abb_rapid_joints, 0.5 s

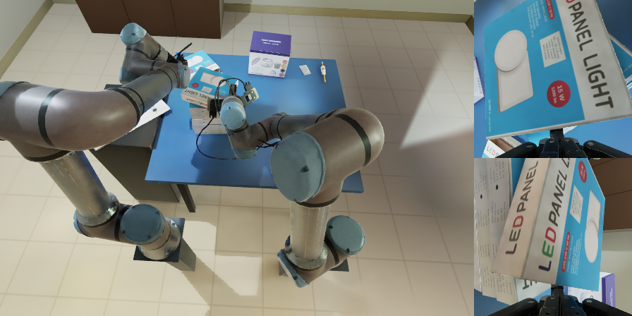R joints 122 -70 119 -189 -112 112, 538 65 204, 80 4 -60, 60 -3 80, 0. L joints 83 -78 106 -138 -113 -67, 609 259 208, 26 -41 -87, -78 45 -44, 0. Camera -189 28 986, 49 1 -87, 5 -100 2
T_ROB_R: MoveAbsJ [121.6,-70.4,119.3,-189.0,-112.2,112.2], vmax, fine, tool0;
T_ROB_R: g_MoveTo 0.0;
T_ROB_L: MoveAbsJ [82.9,-77.7,106.4,-137.8,-112.8,-67.3], vmax, fine, tool0;
T_ROB_L: g_MoveTo 0.5;

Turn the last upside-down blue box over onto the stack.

T_ROB_R: MoveAbsJ [111.8,-73.2,120.5,-189.9,-91.1,96.5], vmax, fine, tool0;
T_ROB_R: g_MoveTo 0.4;
T_ROB_L: MoveAbsJ [79.8,-84.2,111.8,-139.2,-106.1,-86.0], vmax, fine, tool0;
T_ROB_L: g_MoveTo 0.0;
